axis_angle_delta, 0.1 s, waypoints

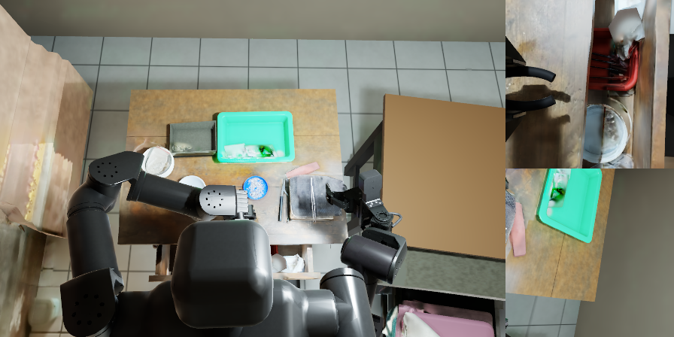R 354 -320 203, 77 24 -59, 27 -96 -3, 107. L 258 -18 51, 1 0 -100, -5 100 0, 40. Camera 57 -42 1259, 30 -1 -95, -1 -100 1

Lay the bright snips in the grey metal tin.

right position: 0.1 0.9 -0.4; rotation: -0.50 0.37 0.79 4.0
left position: 0.7 0.4 0.3; rotation: -0.04 0.08 1.00 3.3; gripper: 0.0
